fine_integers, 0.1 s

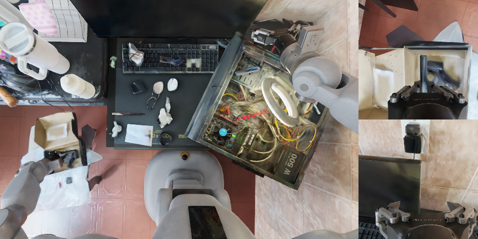R 657 -221 312, 80 12 -59, 16 -99 1, 102. L 159 684 -234, 19 4 -98, -95 -26 -19, 14. Camera 295 74 971, 5 -2 -100, 2 -100 2
65692,-22102,31152,-27438,-2231,-13864,10180,15933,68366,-23401,-23709,18154,-1898,1406

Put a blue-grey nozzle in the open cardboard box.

65692,-22102,31151,-27439,-2231,-13864,10180,15774,68943,-24114,-23706,18109,-1802,0
